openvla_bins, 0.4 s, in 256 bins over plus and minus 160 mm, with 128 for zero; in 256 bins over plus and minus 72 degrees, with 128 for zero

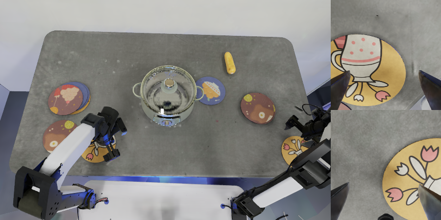R 564 115 941, -10 31 95, 68 72 -16, 88. L -243 146 892, -12 42 90, 48 82 -32, 88. Camera 944, 3 -39 -92

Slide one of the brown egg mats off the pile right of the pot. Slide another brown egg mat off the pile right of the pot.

128 128 128 135 103 50 255 98 130 125 129 117 102 255
